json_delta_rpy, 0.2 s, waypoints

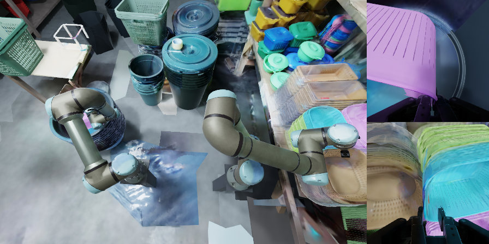R 134 -747 949, 15 -72 -68, 97 -1 23, 29. L 485 814 374, 22 18 -96, 69 -72 2, 4. Camera -162 32 1639, 47 1 -88, 6 -100 2

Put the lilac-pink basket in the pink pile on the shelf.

{"right": {"position": {"x": -0.1, "y": -0.3, "z": 0.2}, "rotation": {"roll": 0.1, "pitch": 0.0, "yaw": 0.0}}, "left": {"position": {"x": 0.1, "y": 0.2, "z": 0.4}, "rotation": {"roll": -0.2, "pitch": 0.2, "yaw": -0.1}, "grip": 0.00}}
